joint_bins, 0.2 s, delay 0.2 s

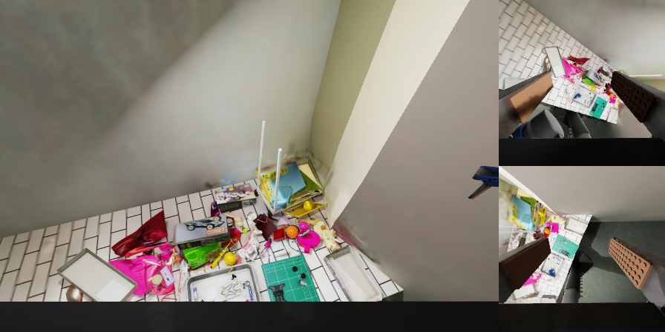R joints 27 -29 -149 -74 -100 -82, 265 -486 808, 13 -12 -98, -75 -67 -1, 75. L joints -85 -90 -153 114 -141 146, 233 521 834, 46 2 -89, 66 -68 33, 75. Torso joints 447. Base. Camera 22 -1 1214, 66 0 -75, 0 -100 0

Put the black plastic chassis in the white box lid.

103 188 153 122 130 169 255 160 143 128 106 146 94 232 128 128 128 128
